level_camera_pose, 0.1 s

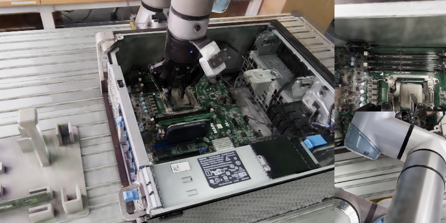R 67 452 477, 0 100 -1, 95 0 30, 30. Camera 510, 8 73 67, 99 -11 0
R517613369500600499595500530030

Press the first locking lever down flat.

R515613369500600500595500530030
